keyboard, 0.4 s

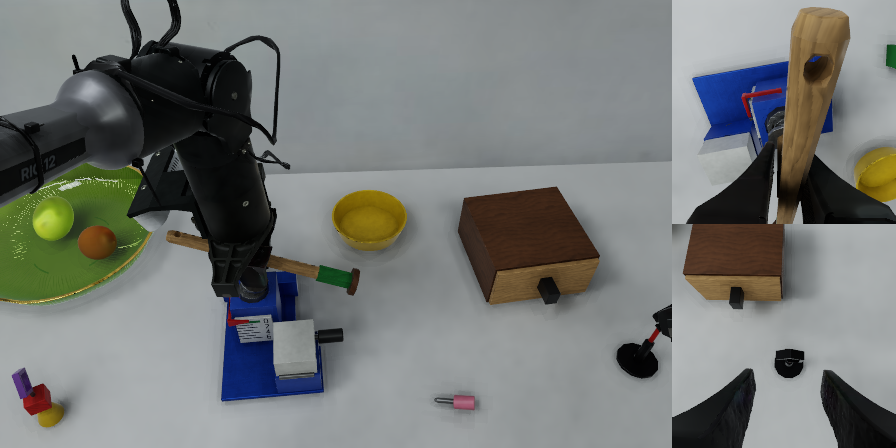R 310 420 282, -8 82 57, 99 0 15, 47. L -94 434 358, 6 100 7, 7 -7 99, 14. Camera 540, -2 72 69, 100 3 0

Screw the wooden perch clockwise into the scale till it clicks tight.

R> z2 L> x1
